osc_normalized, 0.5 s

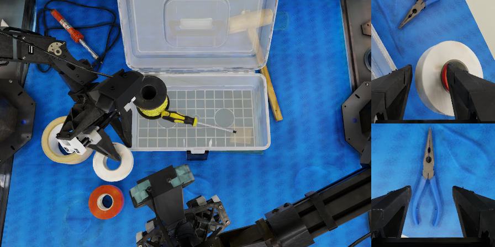R -197 22 116, 26 12 -96, 43 -90 0, 40. L -75 134 145, -64 -39 -67, -76 46 46, 29. Camera -138 10 678, 20 0 -98, 1 -100 0

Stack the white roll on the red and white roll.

[-0.020, 0.003, -0.034, 0.000, 0.031, -0.038, -0.28, -0.196, 0.257, -0.108, -0.003, -0.008, 0.099, 1.00]
